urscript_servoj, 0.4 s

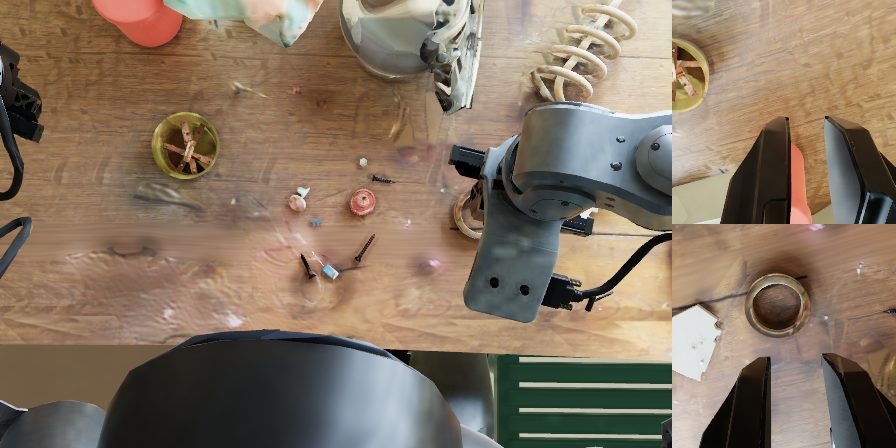R joints -93 -76 85 -29 -1 -20 73, 183 -123 122, -12 3 -99, 22 98 0, 19. L joints -124 78 -113 11 69 -83 1, 244 250 142, -1 0 -100, 31 95 0, 14. Camera 141 -4 705, 4 1 -100, 5 -100 -1
servoj([-1.6251, -1.3295, 1.4907, -0.4990, -0.0145, -0.3416, 1.2698]) # right
rq_move(197) # right
servoj([-2.1640, 1.3680, -1.9759, 0.1957, 1.2022, -1.4438, 0.0122]) # left
rq_move(212) # left

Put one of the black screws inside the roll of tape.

servoj([-1.6101, -1.2149, 1.5075, -0.6238, -0.0546, -0.0575, 1.2618]) # right
rq_move(200) # right
rq_move(211) # left
